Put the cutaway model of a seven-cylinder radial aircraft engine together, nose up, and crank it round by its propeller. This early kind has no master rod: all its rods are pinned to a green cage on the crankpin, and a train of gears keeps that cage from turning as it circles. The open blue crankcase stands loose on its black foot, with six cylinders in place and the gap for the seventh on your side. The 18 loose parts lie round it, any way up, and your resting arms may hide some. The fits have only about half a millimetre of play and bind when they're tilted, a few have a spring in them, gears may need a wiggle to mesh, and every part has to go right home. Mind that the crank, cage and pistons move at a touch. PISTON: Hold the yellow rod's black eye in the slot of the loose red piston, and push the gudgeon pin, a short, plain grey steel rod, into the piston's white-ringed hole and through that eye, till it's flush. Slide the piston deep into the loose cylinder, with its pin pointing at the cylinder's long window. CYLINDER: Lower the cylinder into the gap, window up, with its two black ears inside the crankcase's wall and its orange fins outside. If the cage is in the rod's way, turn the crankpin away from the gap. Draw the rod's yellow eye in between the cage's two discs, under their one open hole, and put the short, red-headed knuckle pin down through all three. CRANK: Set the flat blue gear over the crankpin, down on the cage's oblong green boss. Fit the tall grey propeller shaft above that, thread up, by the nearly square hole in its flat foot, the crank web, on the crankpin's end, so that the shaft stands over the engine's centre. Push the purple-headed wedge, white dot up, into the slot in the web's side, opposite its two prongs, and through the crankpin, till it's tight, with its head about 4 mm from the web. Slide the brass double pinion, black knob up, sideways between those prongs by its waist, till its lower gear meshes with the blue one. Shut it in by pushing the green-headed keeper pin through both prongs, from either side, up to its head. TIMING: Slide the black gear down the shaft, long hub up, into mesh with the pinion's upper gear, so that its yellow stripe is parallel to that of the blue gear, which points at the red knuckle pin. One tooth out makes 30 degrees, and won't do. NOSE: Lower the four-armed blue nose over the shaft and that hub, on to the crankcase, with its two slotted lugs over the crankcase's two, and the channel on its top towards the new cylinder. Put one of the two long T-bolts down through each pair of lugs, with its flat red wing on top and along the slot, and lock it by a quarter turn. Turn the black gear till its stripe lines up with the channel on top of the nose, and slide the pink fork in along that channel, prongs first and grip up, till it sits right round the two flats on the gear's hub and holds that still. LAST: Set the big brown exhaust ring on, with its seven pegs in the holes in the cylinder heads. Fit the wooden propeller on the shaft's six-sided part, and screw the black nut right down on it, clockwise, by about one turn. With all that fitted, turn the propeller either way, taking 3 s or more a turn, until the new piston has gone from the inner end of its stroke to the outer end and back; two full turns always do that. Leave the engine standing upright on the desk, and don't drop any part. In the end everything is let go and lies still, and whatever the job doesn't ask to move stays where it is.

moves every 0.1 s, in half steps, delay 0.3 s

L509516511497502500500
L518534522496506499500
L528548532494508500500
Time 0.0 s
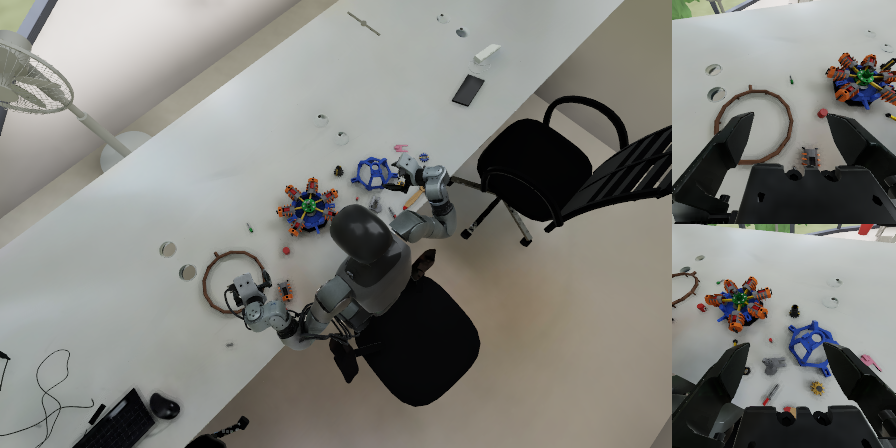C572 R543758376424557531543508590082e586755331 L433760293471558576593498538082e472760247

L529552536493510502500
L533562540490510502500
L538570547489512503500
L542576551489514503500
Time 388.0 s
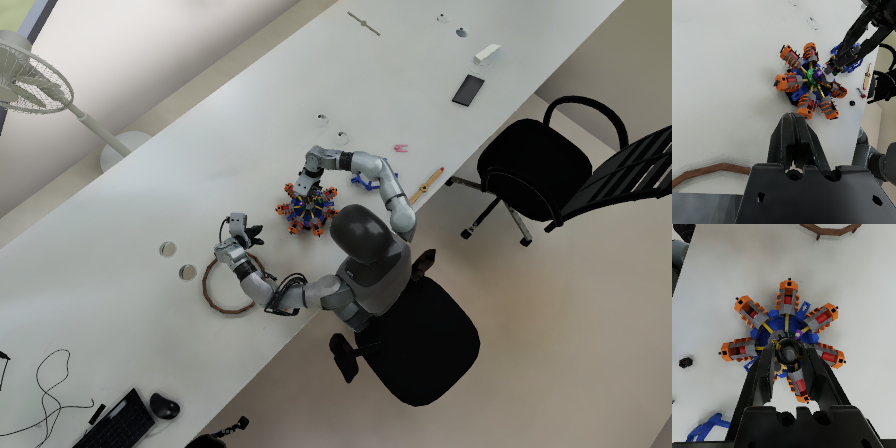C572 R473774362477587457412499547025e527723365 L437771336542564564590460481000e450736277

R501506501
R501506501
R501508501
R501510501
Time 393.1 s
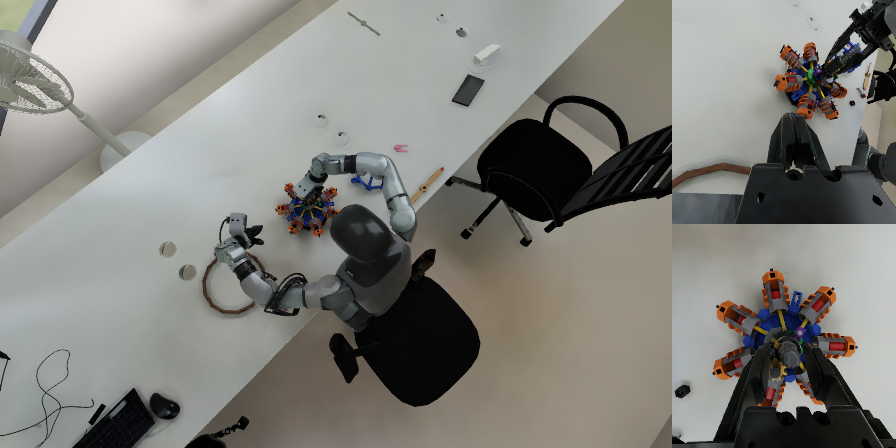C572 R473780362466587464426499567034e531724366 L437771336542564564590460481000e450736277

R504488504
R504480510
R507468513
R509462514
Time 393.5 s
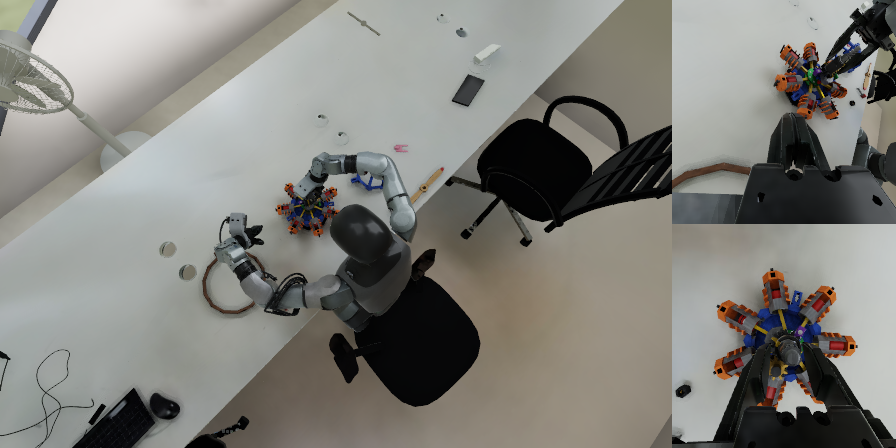C572 R474779363466587464426499567034e532723367 L437771336542564564590460481000e450736277

R507472510
R501486501
R498494496
R497494497
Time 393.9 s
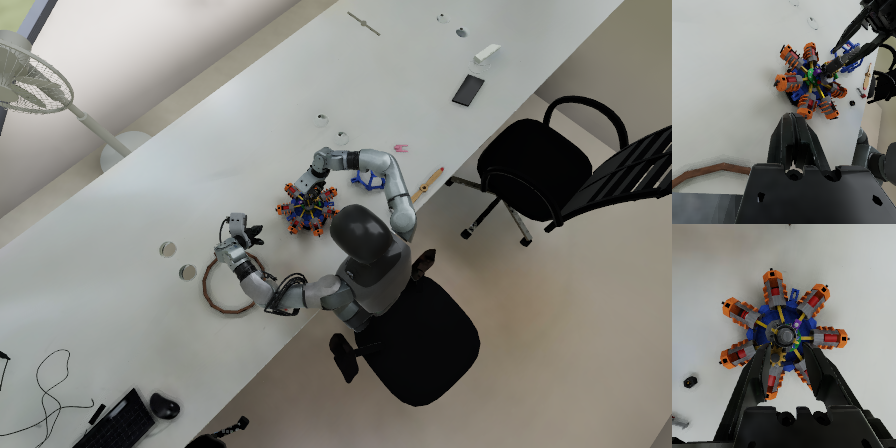C572 R475774366466587465427499568034e533721367 L437771336542564564590460481000e450736277

R497494497
R497496500
hold
hold
hold
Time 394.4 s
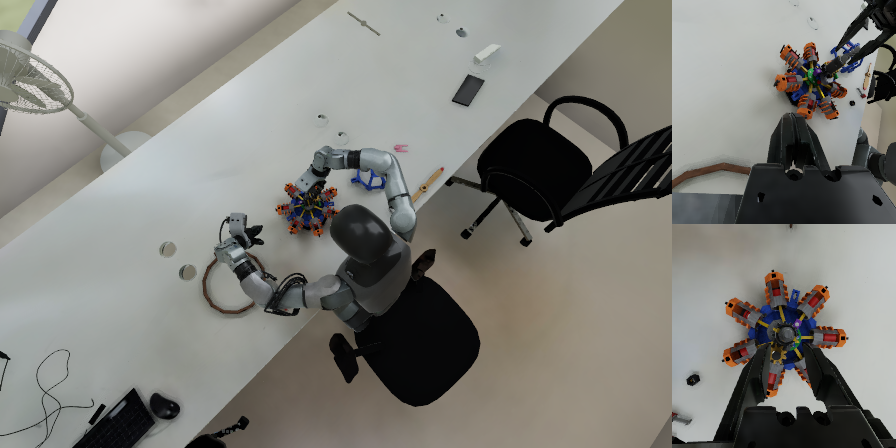C572 R475774365466587464426499567034e534720367 L437771336542564564590460481000e450736277

R520502511508490497500
R543506519515484495500
R563512527524476492500
R571516527525472491500
R584518531531466488500
R600520537535462486500
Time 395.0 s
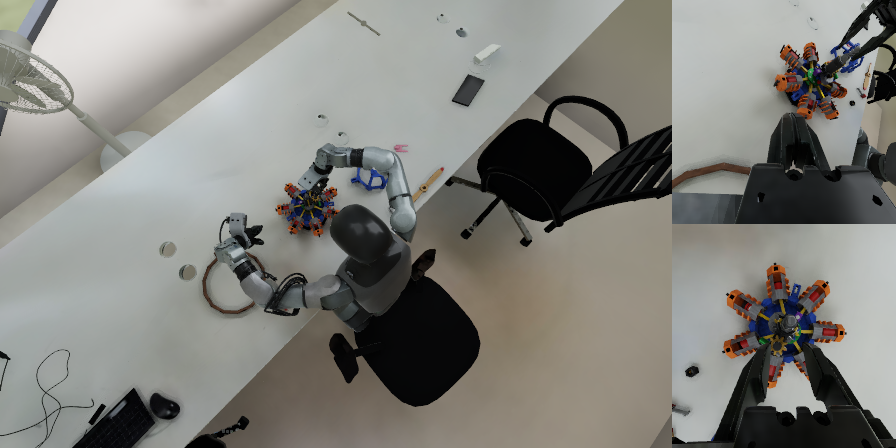C572 R481774368469589468422496563034e538719368 L437771336542564564590460481000e450736277

R593520533532464487500
R577518524527468487500
R544514512515480493518
R521510504507490496518e514510500
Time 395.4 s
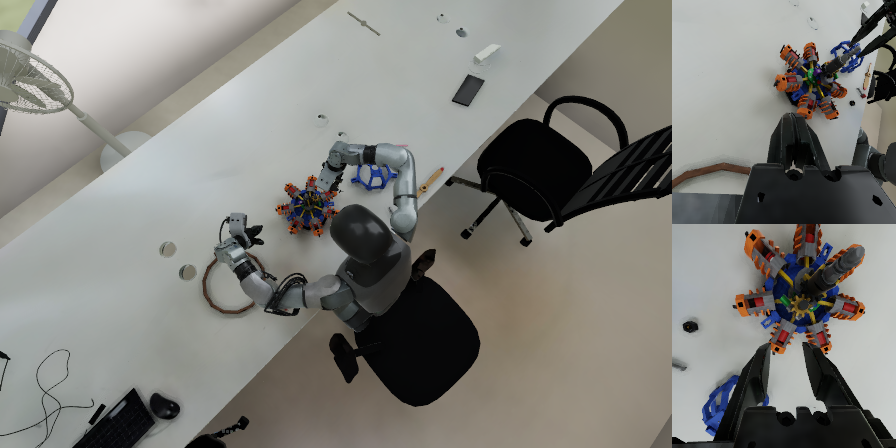C572 R496776375479596480412490546034e546716368 L437771336542564564590460481000e450736277

R521510507507492496516e516510501
R533510512511488494507
R569512529525476491500
R599520539534464488500
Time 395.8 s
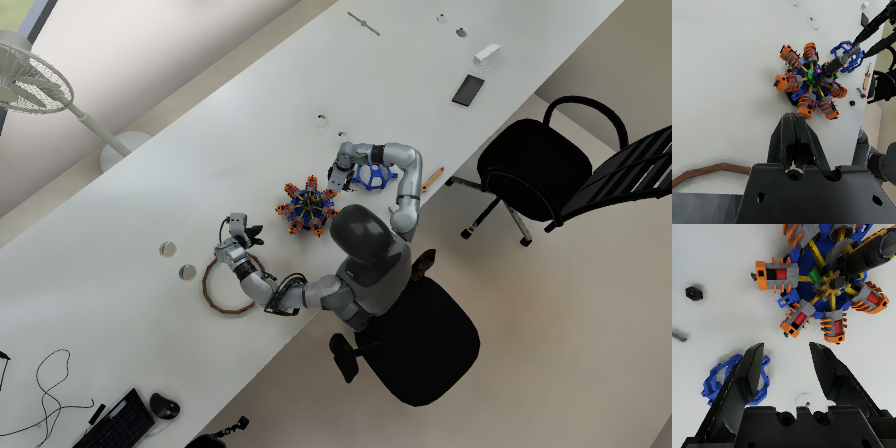C572 R501777376484598485408490537053e552715368 L437771336542564564590460481000e450736277

R618526544539458482500
R620528542539454482500
R607526536535458484500
R595524530529462484500
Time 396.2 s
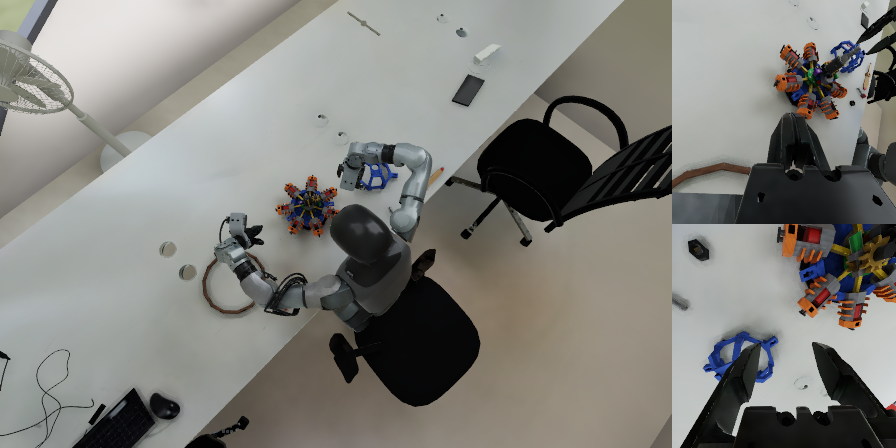C572 R515778384489599502403489521056e560714366 L437771336542564564590460481000e450736277

R581522525525468485500
R576522522522472485500
R550518512514482488500
R528514502505490491500
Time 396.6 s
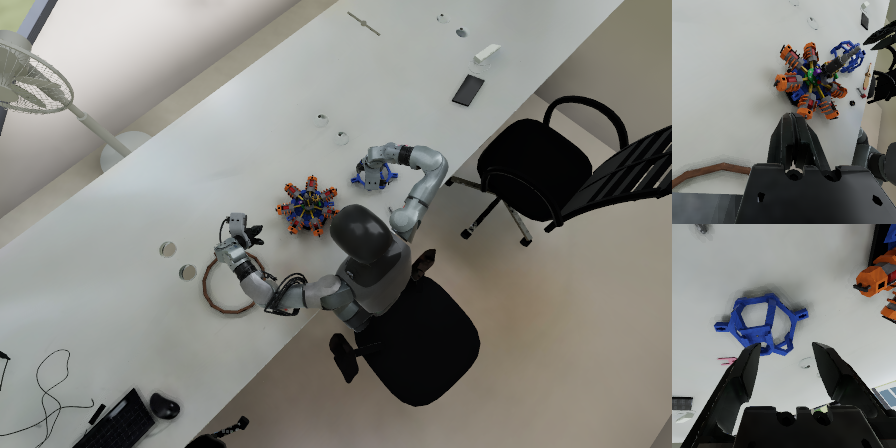C572 R531780391493598520400493498056e569713362 L437771336542564564590460481000e450736277

R513512495498496496500
R513512493
R514512494
R515510495
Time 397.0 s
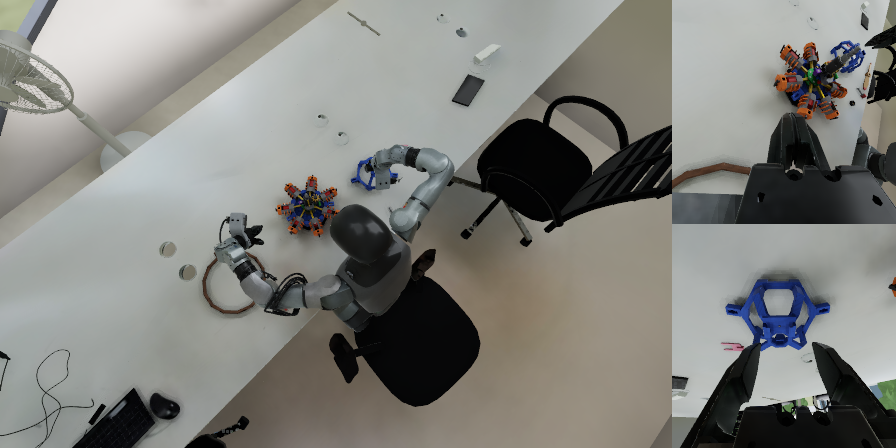C572 R535780393493596527401496489056e572712360 L437771336542564564590460481000e450736277

R511508497
R506504497
R503504497
hold
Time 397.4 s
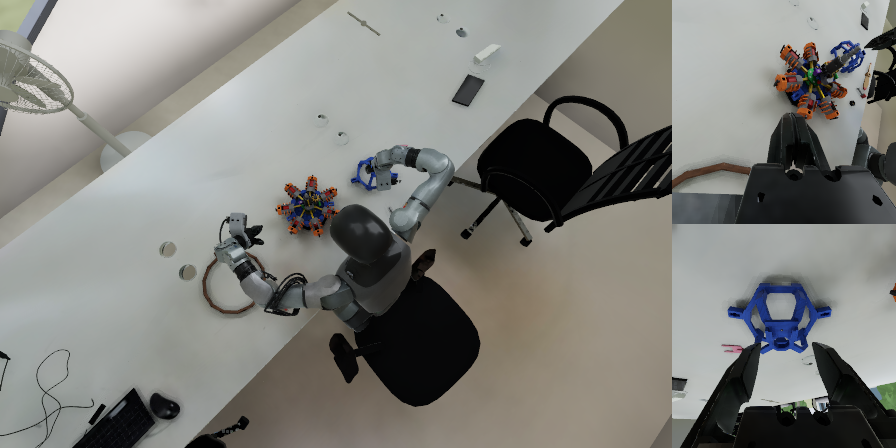C572 R537781393494597526401497489056e572712360 L437771336542564564590460481000e450736277

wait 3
R500506503
R500512506
R500516508
R502514510501502499500
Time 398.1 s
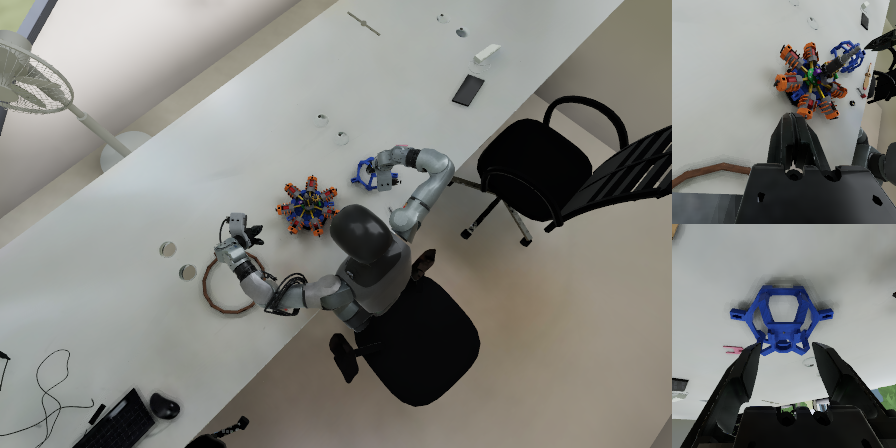C572 R537782392495597525401498489056e572712360 L437771336542564564590460481000e450736277

R502512510
R502508507
R502508507
R502508507
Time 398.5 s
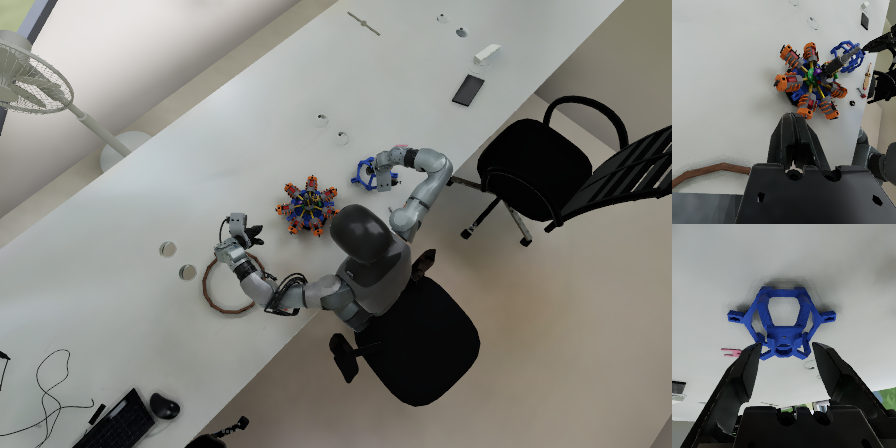C572 R537785393495597525401498489056e571713361 L437771336542564564590460481000e450736277

R502508507
R502508507
R500508506
R500508506
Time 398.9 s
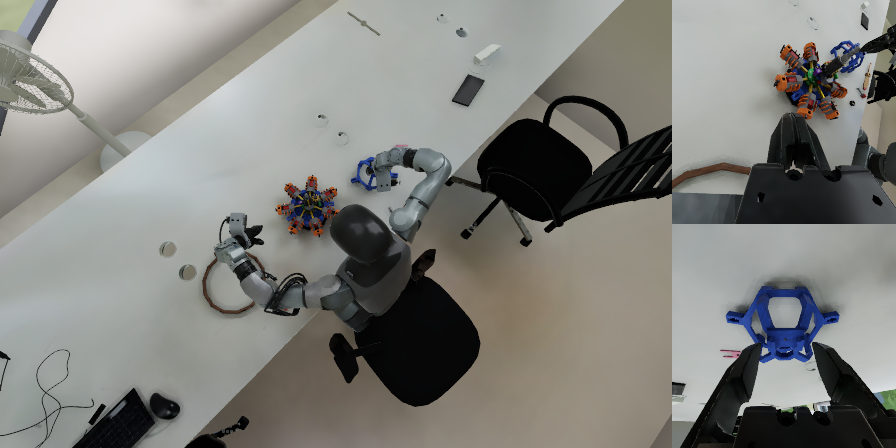C572 R537786394495597525401498489056e570714361 L437771336542564564590460481000e450736277

R500506506
R500506506
R500506506
R500508506
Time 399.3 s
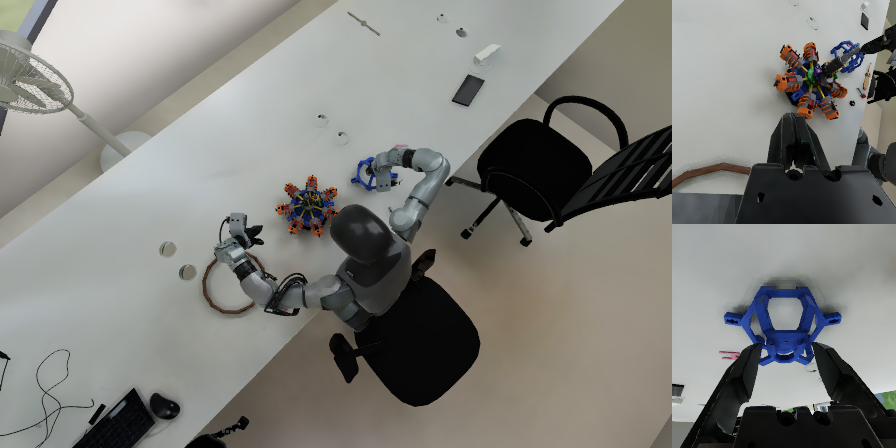C572 R537788394495597525401498489056e570714362 L437771336542564564590460481000e450736277

R502508507
R502508507
R502508507
R500504506
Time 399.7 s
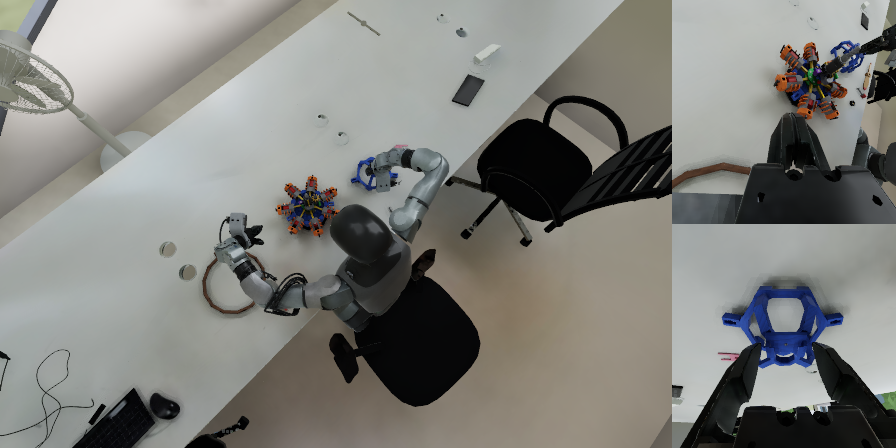C572 R537789394495597525401498489056e569715362 L437771336542564564590460481000e450736277

R500502506
hold
hold
hold
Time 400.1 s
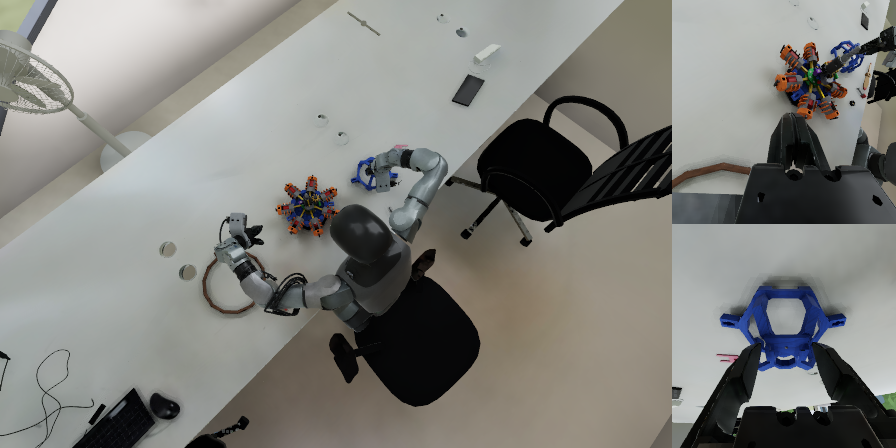C572 R537790395495597525401498489056e569715363 L437771336542564564590460481000e450736277

R501500501501500499460
R500500500501500499460
R500500500501500499460
R499500501500500500460
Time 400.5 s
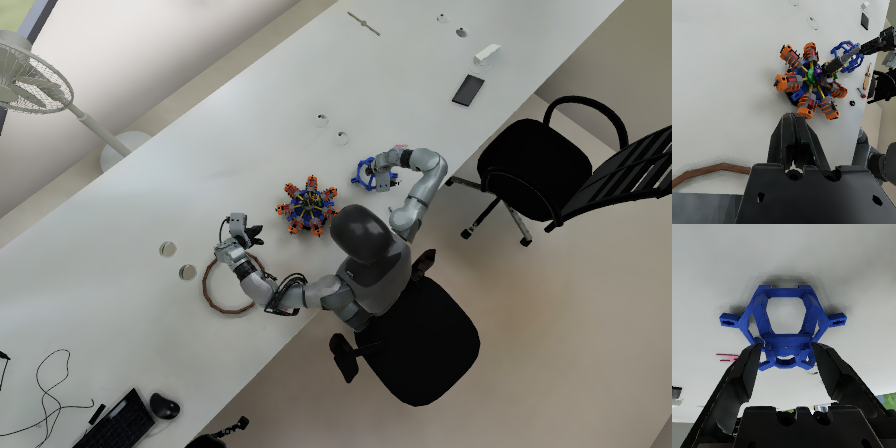C572 R537790395496597525401498489044e569715363 L437771336542564564590460481000e450736277

R500500500500500500460
R500500500500500500460
hold
hold
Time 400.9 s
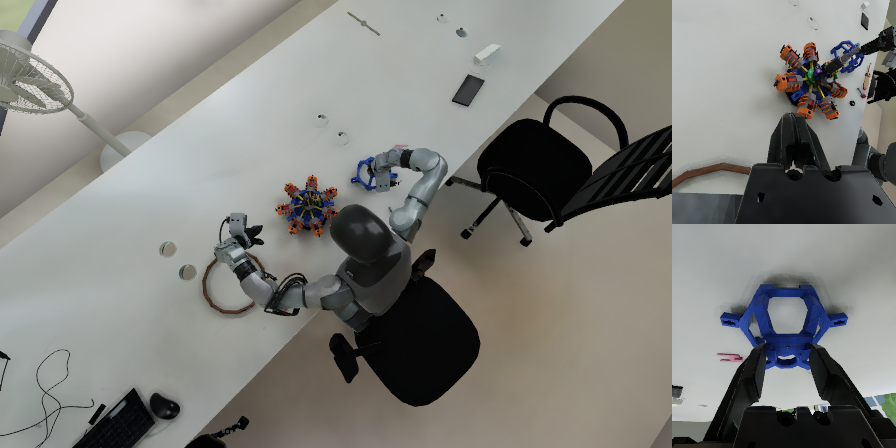C572 R537790395496597525401499489042e569715363 L437771336542564564590460481000e450736277

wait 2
R499476499
R499450499
R490430493
R480428486497498506490
R474428481497496506490
R473428479494496506490
R470428479494496506490
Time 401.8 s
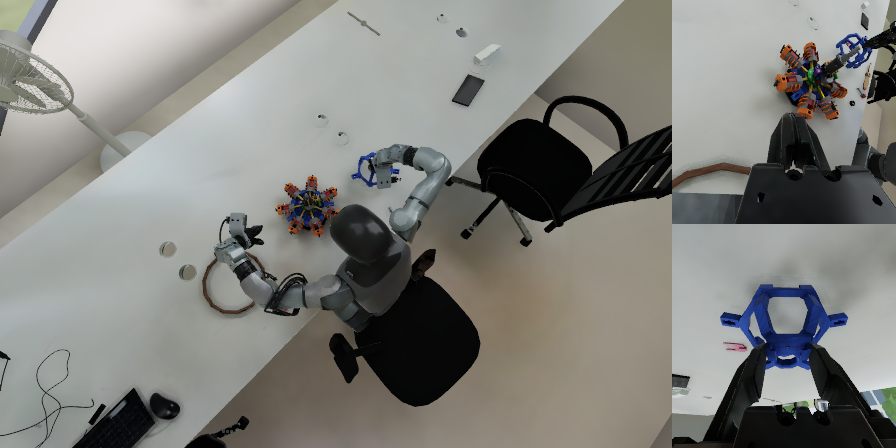C572 R537781395496596527401499489042e571713361 L437771336542564564590460481000e450736277

R470426479494498506490
R473426482497498506490
R471426481499498507490
R466424478499496507490
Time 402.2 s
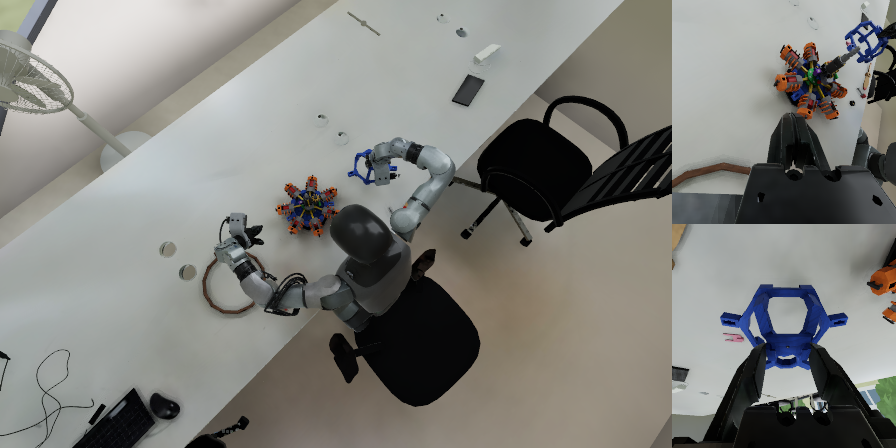C572 R533769393495597525401498488042e572710359 L437771336542564564590460481000e450736277

R457422473496496507490
R440420462495492509490
R428418456495492509490
R415430450495492509490
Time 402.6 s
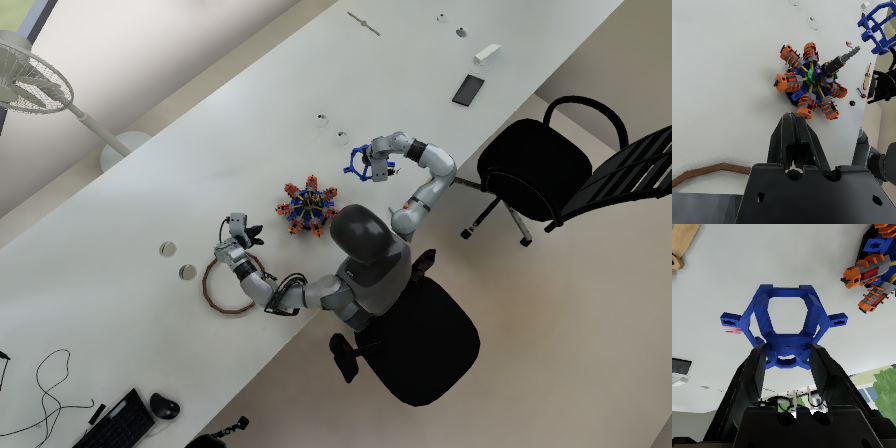C572 R528756389492597525401496486042e571708359 L437771336542564564590460481000e450736277

R408442443495492509490
R402464437496490507490
R399478437497490503490
R399496437499490501490
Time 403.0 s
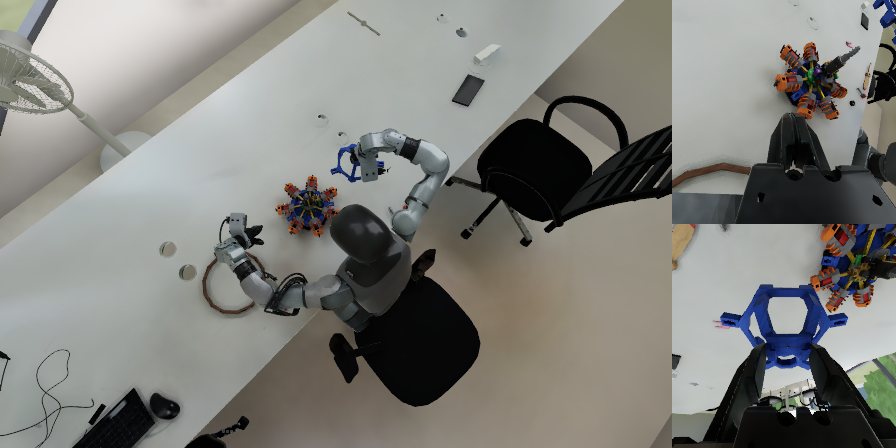C572 R515745382488597522402492481042e564706361 L437771336542564564590460481000e450736277

R398502439501492501490
R400506443501494501490
R401506447506494500490
R413504455506496500490
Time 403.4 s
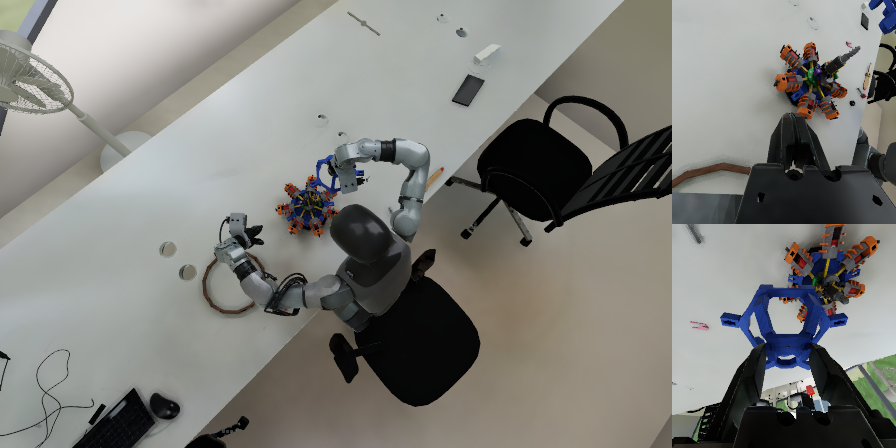C572 R497745370489597520404494473042e549703364 L437771336542564564590460481000e450736277

R421500464508498500490
R439514475507500501490
R451528481
R473544494e474498486
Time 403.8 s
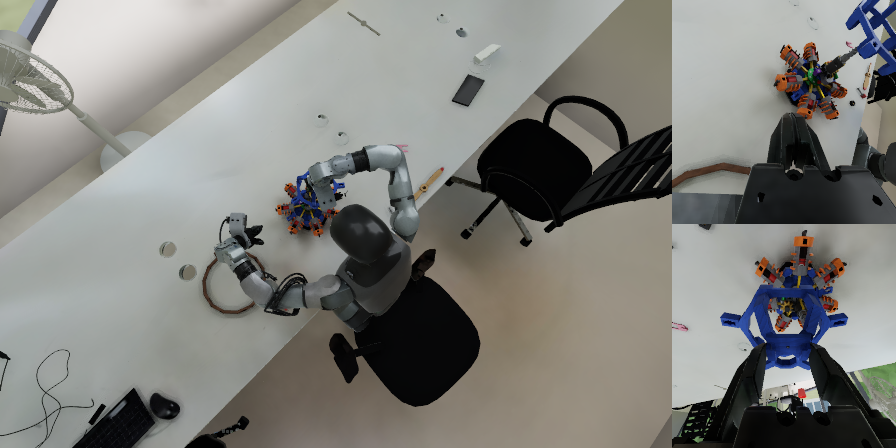C572 R482748360491597522406498467042e533703362 L437771336542564564590460481000e450736277

R486554500e486500492
R497560503
R497562497
R496536499
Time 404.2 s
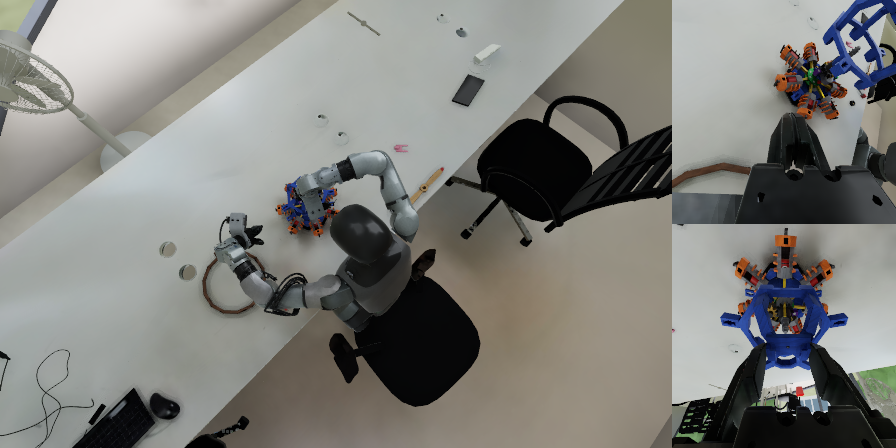C572 R476756358491596525405499468042e525705359 L437771336542564564590460481000e450736277

R494510500
R494494500
R496492499
R494492500
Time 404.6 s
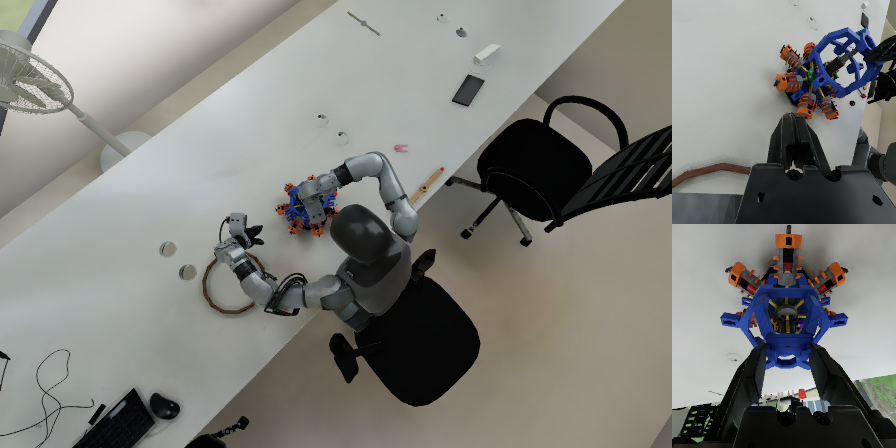C572 R476764358492597524405499469042e524707359 L437771336542564564590460481000e450736277

R494492500
R494492500
R494492500
R496494499
R497496500
hold
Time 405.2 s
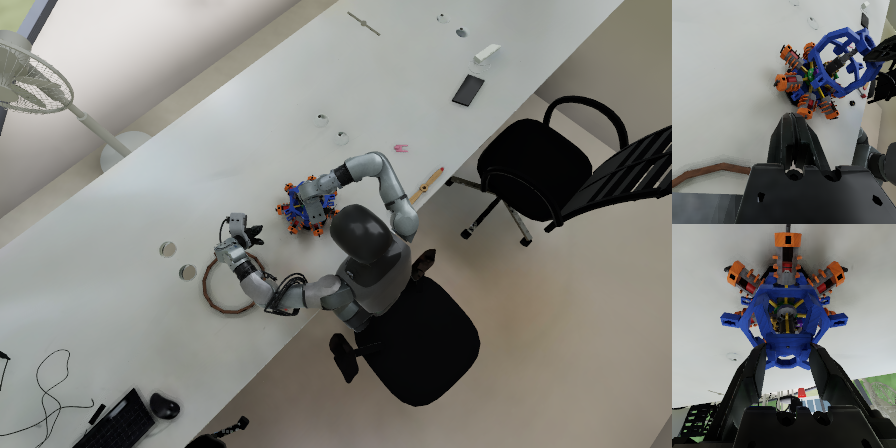C572 R476764357491597524405499468042e524707359 L437771336542564564590460481000e450736277

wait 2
R499506501500498500490
R499512501
R500518503
R504522501
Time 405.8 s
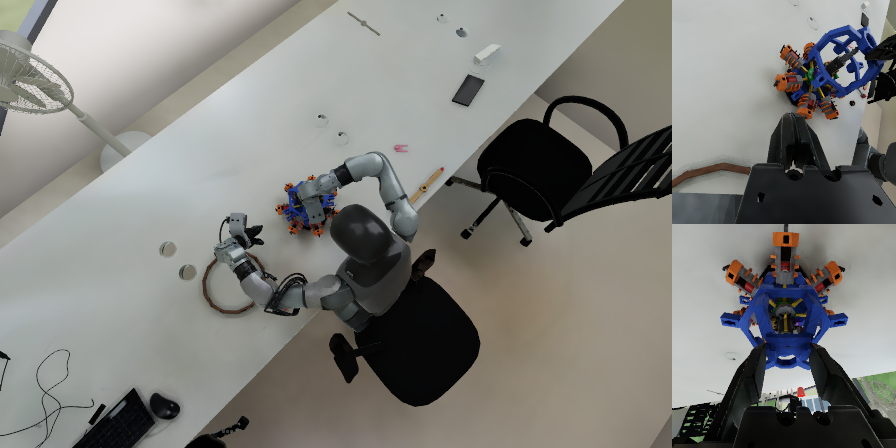C572 R476764357490597524405498468042e524707359 L437771336542564564590460481000e450736277

R503522500
R503520500
R503520500
R504518501
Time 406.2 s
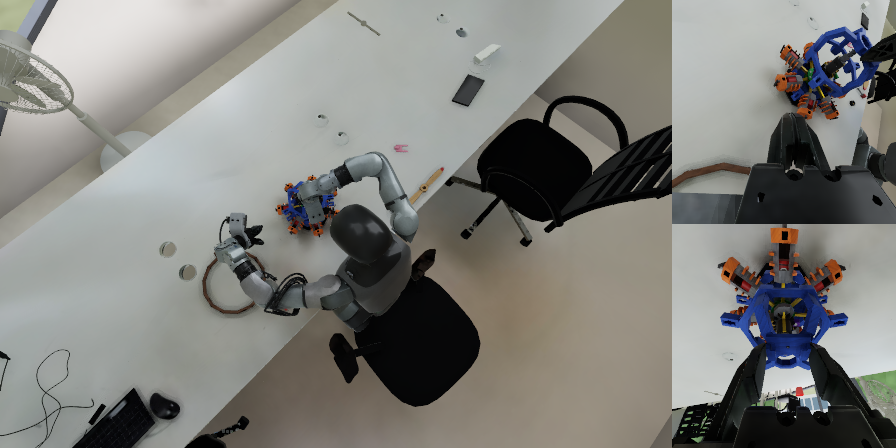C572 R475765358489596524406497467042e524707360 L437771336542564564590460481000e450736277

R503518500
R503518500e493498496
R504516498e494498494
R506514500
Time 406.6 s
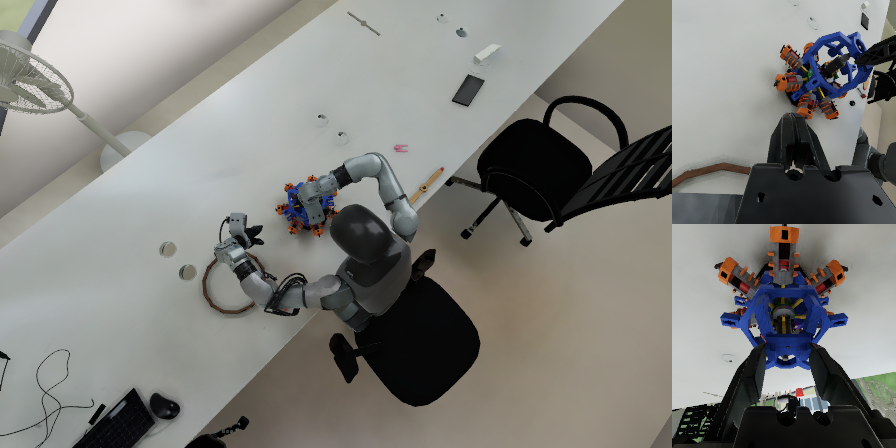C572 R475767358489596524406497467042e523708360 L437771336542564564590460481000e450736277

R504514498
R504514498
R504516498
R506518500
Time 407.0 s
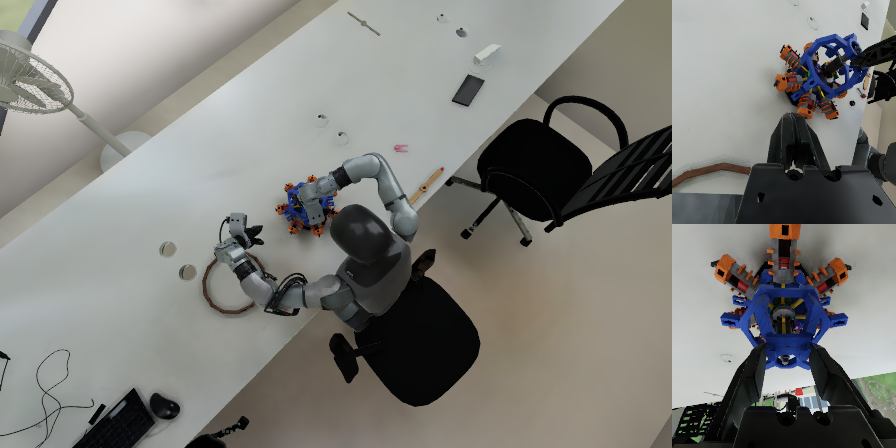C572 R475769358488596525406497466042e523708359 L437771336542564564590460481000e450736277

R506518500
R506518500
R503516500
R503512500
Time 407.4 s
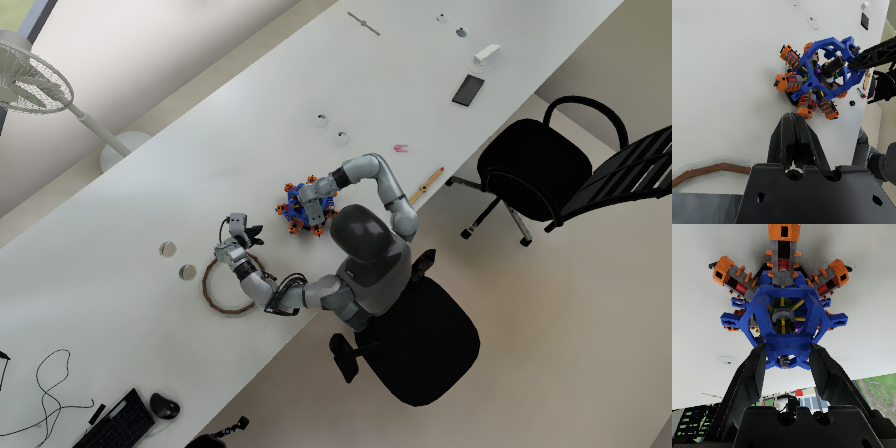C572 R475770358489596524406497467042e522709359 L437771336542564564590460481000e450736277

R504508501
R506508500
R506508500
R504508501
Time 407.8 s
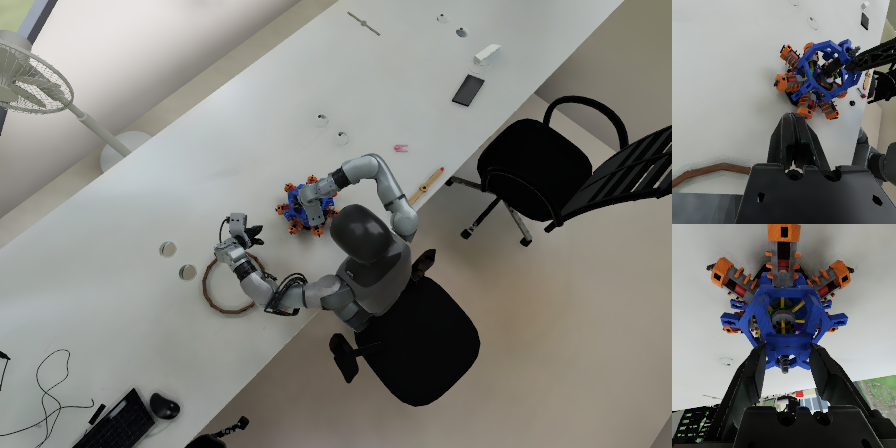C572 R475771358489596524406497467042e522709359 L437771336542564564590460481000e450736277

R504506498
R503504500
hold
hold
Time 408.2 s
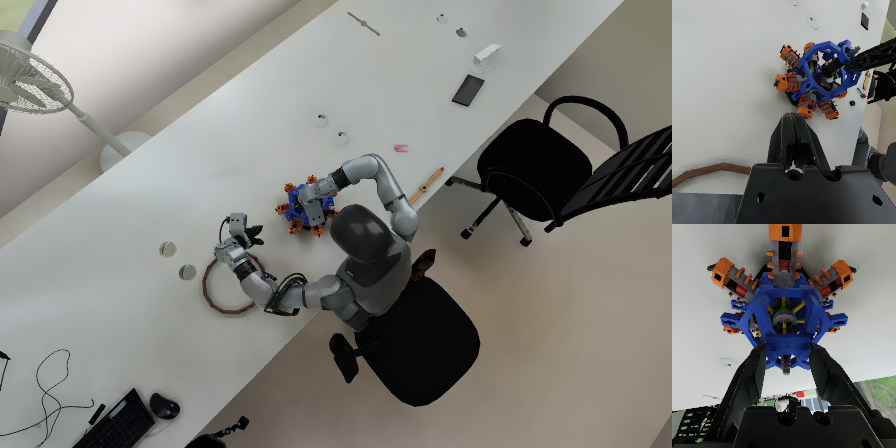C572 R475772358490597524405498467042e522710359 L437771336542564564590460481000e450736277

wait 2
R501502499
R501506499
R501506499
R500508500501500499490
R500508500
R500508500
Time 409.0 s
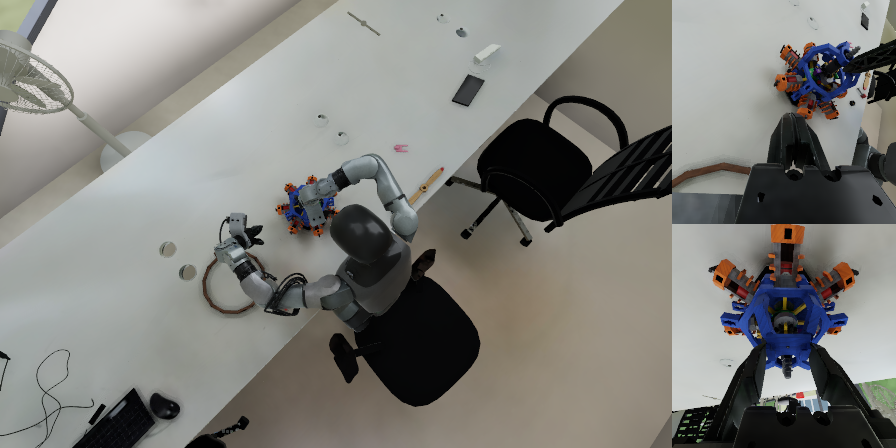C572 R476773358490597524406498467042e522710359 L437771336542564564590460481000e450736277

R500506503
R499508501
R499508501
R499508501
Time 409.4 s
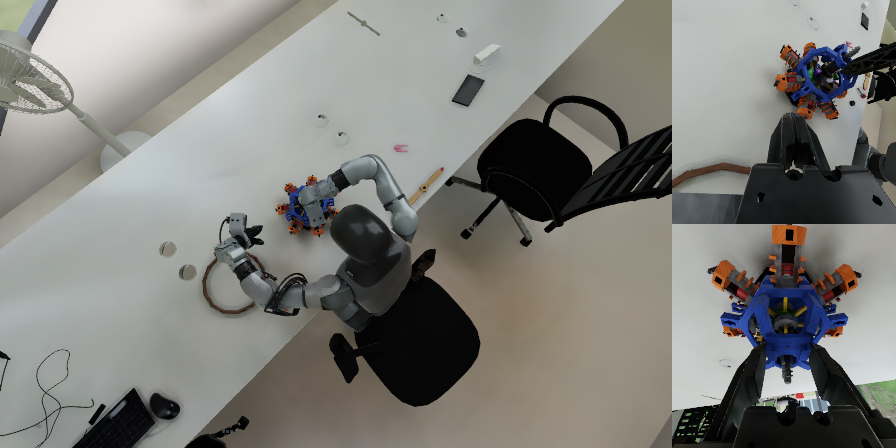C572 R476774358490597524406499466042e521711359 L437771336542564564590460481000e450736277

R499508501
R499510501
R499510501
R500508500
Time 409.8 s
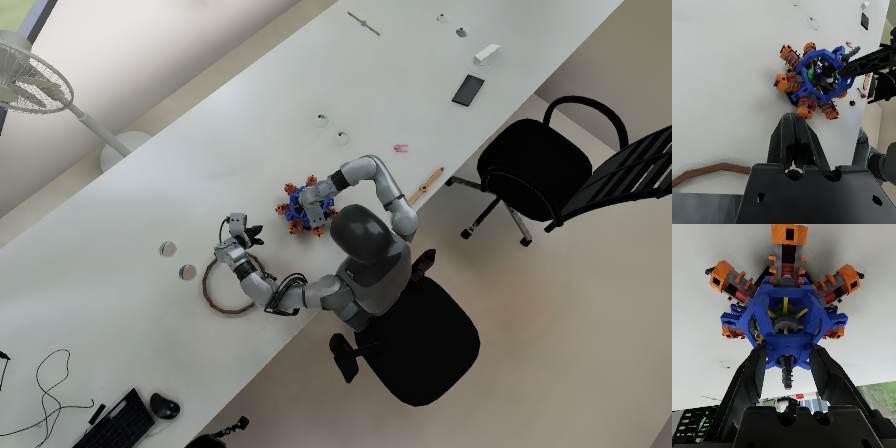C572 R476775358491597524406499467042e521711359 L437771336542564564590460481000e450736277

R500506500
R500508500
R500508500
R499510501
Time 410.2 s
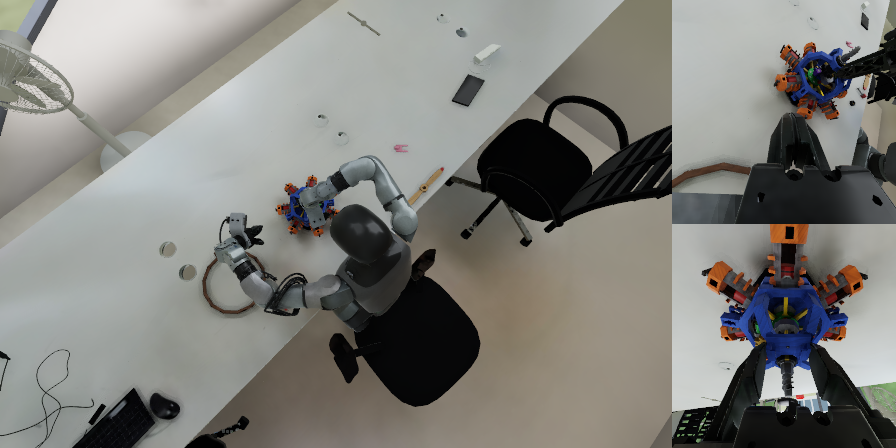C572 R475777358491597524406499467042e521712359 L437771336542564564590460481000e450736277

R499508501
R500504500
R501504501
R501504501
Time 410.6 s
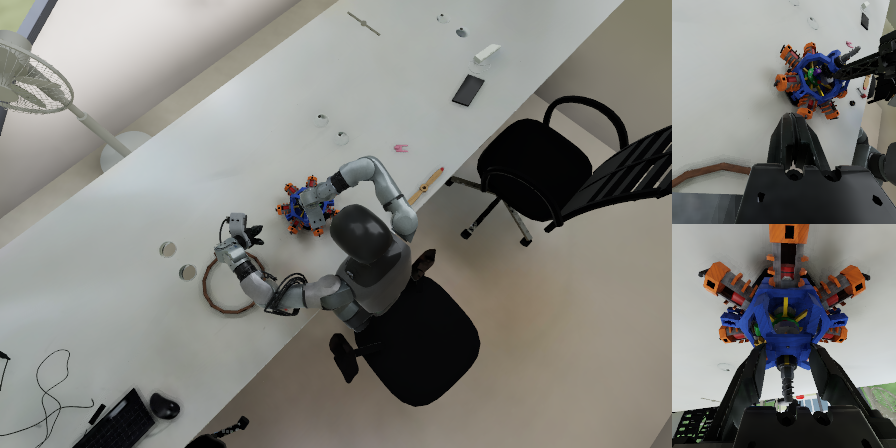C572 R475778358491597524406499467042e520713359 L437771336542564564590460481000e450736277

R500504500
R500504500
R501504501
R501504501
R500500500
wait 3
R503498500500500500514
R503494500500500500506
R503494500500500500509
R501494501
R500494500
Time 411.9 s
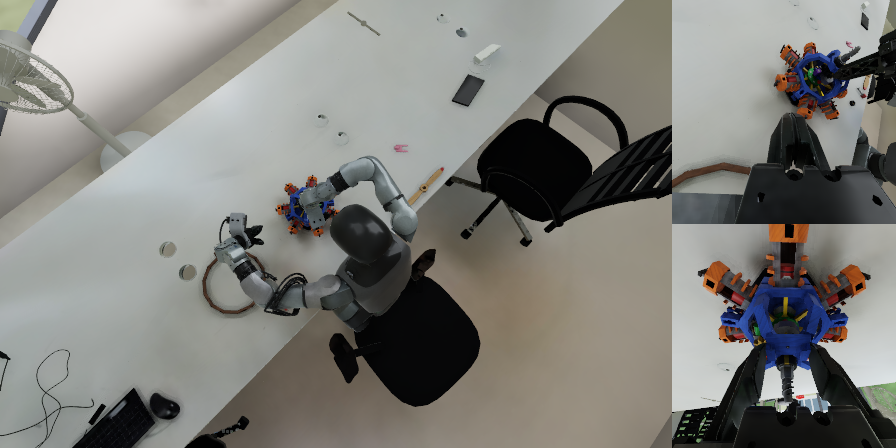C572 R476778358490597524406499467049e520713359 L437771336542564564590460481000e450736277

R500494500
R500494500
R500494500
R498486496
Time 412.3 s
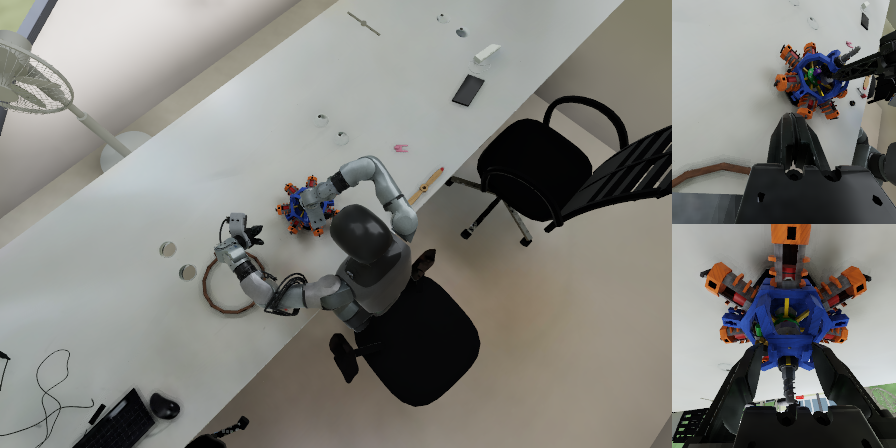C572 R476778358490597524406499467051e521712359 L437771336542564564590460481000e450736277

R497476492
R500466489
R504462487
R504476490
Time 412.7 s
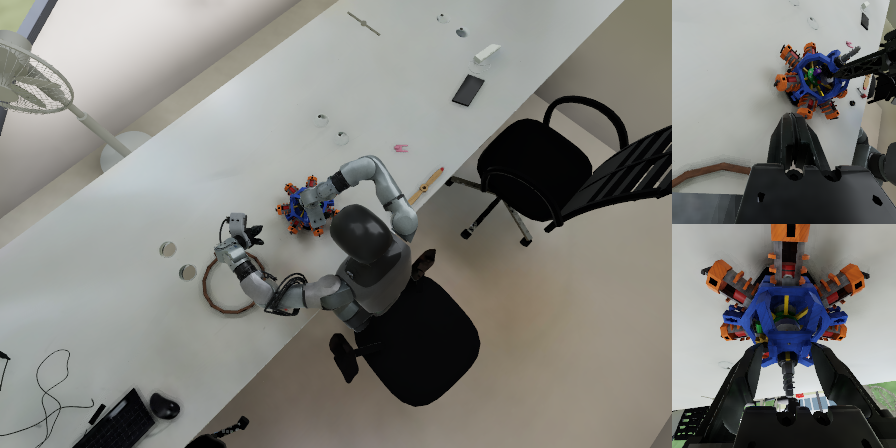C572 R475775358490596525406499466051e521711359 L437771336542564564590460481000e450736277

R503490494
R501500496
hold
hold
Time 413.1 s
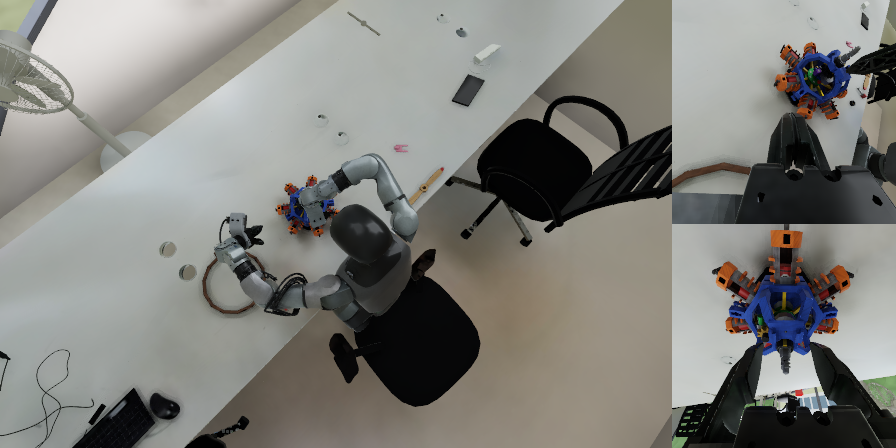C572 R476771357490596525406499466051e522708359 L437771336542564564590460481000e450736276

R517494511496500513500 L507508479500492506500
R536486523493500524500 L513518460502482510500
R553482531489498534500 L526516447506478511500
R557486527491494536500 L533506457512478511500
R564492531488494538500 L530500463513478512500
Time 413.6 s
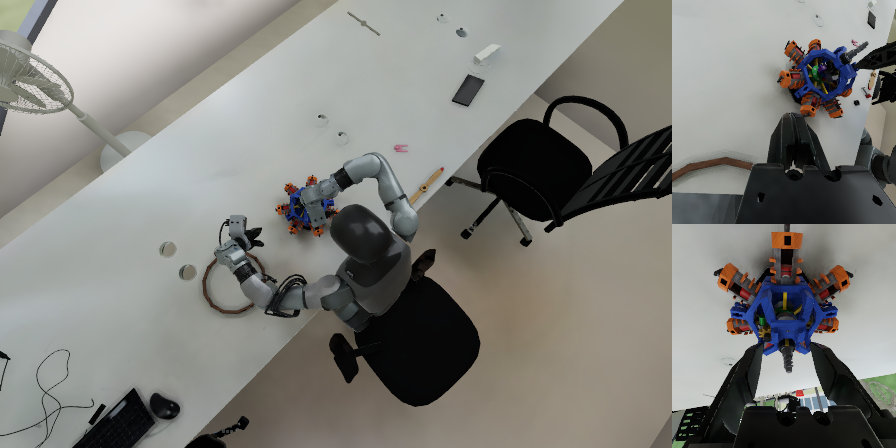C572 R479769359484596523405492469051e529708361 L436775331535568565592463489000e451736271

R569496529485492539500 L526496470513480512500
R576502534483492539500 L522494471513480512500
R579506531480492539500 L521498470513478512500
R583516532474496539500 L521498470513478512500
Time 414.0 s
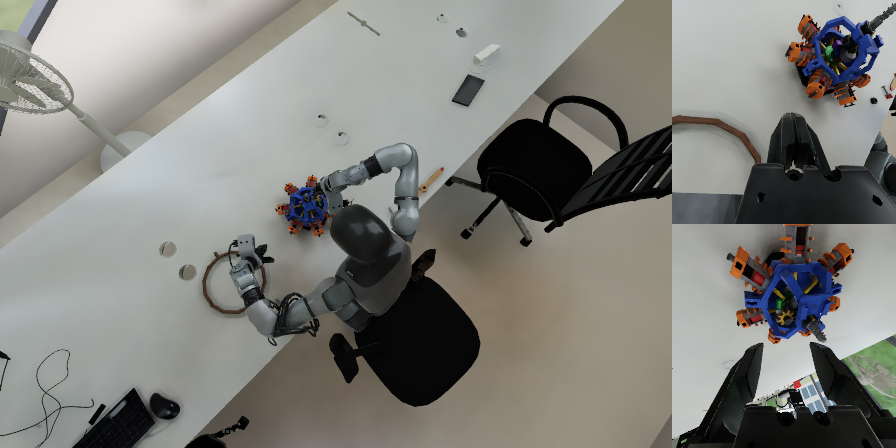C572 R490765368460590517410466473051e551707364 L440780320520569569595469503000e455733255

R584520536470498537500 L519496474516478512500
R577526535468504533500 L510490493516486510516
R571530532468506530500 L504490504513492504516
R563532530471510528500 L503500494507490501518
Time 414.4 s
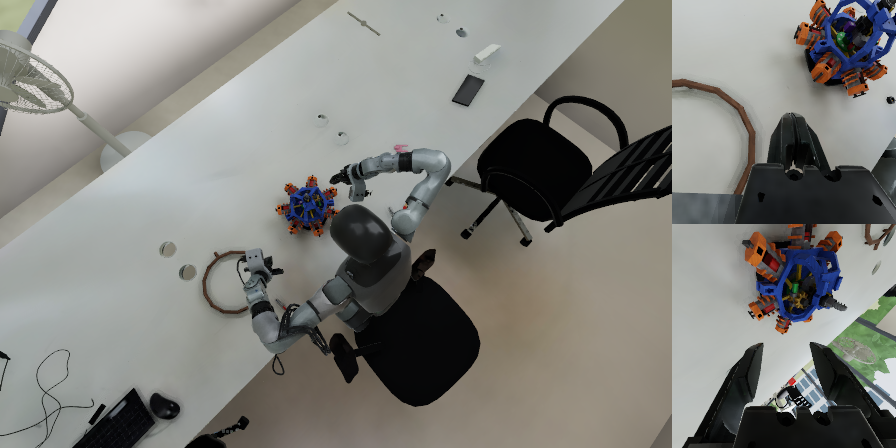C572 R503765376438578507423440480051e571710360 L444783311506569572596477514000e460723248

R562530531472512526500 L508514474501488501507
R541522517482508516500 L514524453500478506500
R524514507489504506500 L520528442503472508500
R510508498 L525532427503468511500
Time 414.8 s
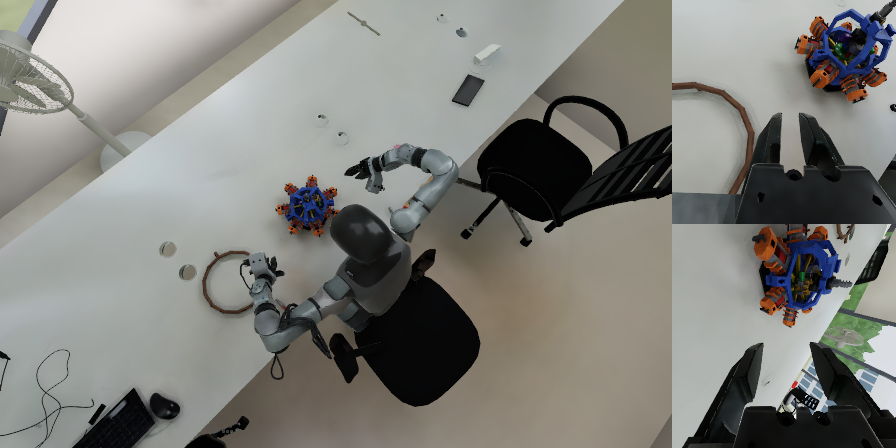C572 R514769382424565499435424494051e575711358 L444782310500565576596479518021e460717250

R508510497 L529534420502468513500
R507510496 L532538409503462514500
R507510496 L537542400505460515500
R504508496 L540542394503458517500
